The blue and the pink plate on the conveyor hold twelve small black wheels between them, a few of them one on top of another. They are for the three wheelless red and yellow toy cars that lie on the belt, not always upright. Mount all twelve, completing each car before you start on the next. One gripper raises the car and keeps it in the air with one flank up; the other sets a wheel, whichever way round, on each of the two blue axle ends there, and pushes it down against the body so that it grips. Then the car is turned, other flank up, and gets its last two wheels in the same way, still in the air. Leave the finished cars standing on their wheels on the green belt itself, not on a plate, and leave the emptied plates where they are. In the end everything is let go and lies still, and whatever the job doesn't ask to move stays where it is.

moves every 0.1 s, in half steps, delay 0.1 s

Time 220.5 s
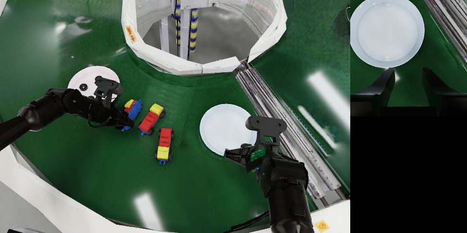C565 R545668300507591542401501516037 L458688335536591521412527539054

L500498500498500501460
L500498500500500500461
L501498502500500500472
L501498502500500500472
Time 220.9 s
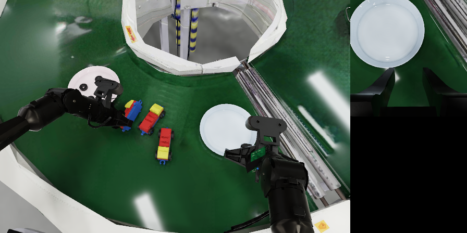C565 R545668300507591542401501516037 L458688335536591520412527539029

L501498502500500500472
hold
L501496502
L492474502
L487450504499500502490
L485428506
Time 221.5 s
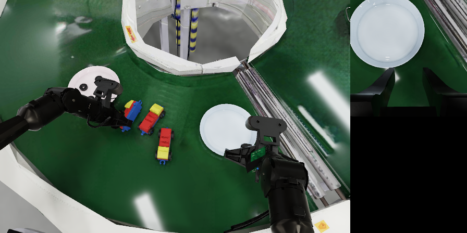C565 R545668300507591542401501516037 L458687334536591519412527539029

L486418508
L513418494485476483490
L540420481470452467490
R492486531521496492500 L566434477457428450490
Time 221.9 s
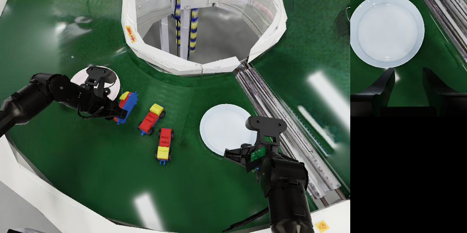C565 R545668300507591542401501516037 L457674335539591518411531533029

R482470561539494483500 L580446482449416442490
R447448585560484483507 L578456483440410440490
R411432597573474486507 L574460482433412440490
R380424583574464496506 L566458482426414442490
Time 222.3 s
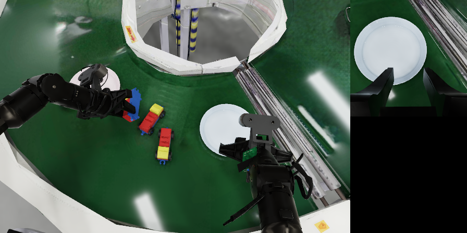C565 R542666309512579560401505513041 L467666332556582516421558480029

R357418567569458504500 L560454483423416440490
R345418539561452510500 L553452488418418442490
R339420519556450516500 L549452489416420442490
R331426495548444522505 L542454493412422443490
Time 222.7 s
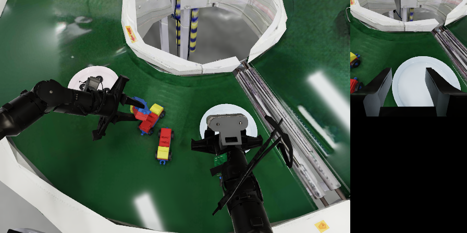C565 R521658319496555583400503493045 L475660330571568516463556426029

R328430477542442524505 L537458492409424442490
R336438462535444528500 L531460493405428441490
R346446453528446527500 L526462495402430440490
R387464481521462523500 L522464496401434440490
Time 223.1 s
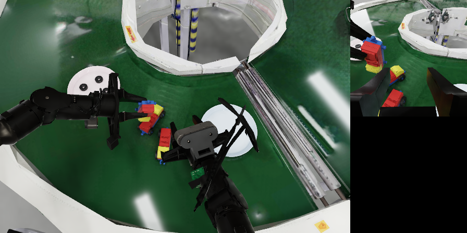C565 R496651315465536586407497464049 L479654329581554521514517403029

R422478511516480519500 L518466497401436440490
R462494521507494511500 L517472493415450447490
R486496516502500506500 L514478492430462455490
R494486510504500505500 L515484487455482471490
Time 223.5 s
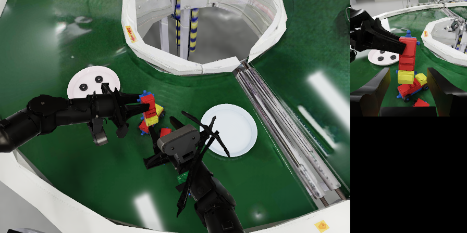C565 R486651314453530583412494453049 L480650331586541532548461421029

R494482508504500507500 L516490483474498482490
R494482508504500507500 L517492481487506489490
R494482508504500507500 L517492481491506490490
R494482508504500507500 L517492481491506490490
